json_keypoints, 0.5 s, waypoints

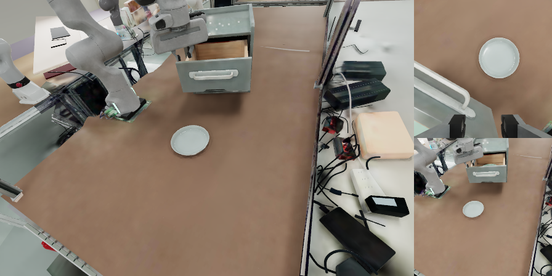R 462 19 358, -1 0 -100, -68 -73 1, 32. Camera 855 -542 645, -36 56 -75, 90 41 -12
{"arm": {"points": [463.1, 19.0, 477.8, 479.2, 37.8, 357.5, 443.8, -0.5, 358.1]}}

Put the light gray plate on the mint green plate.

{"arm": {"points": [417.4, -125.8, 316.6, 444.7, -96.2, 200.6, 409.5, -134.1, 194.4]}}
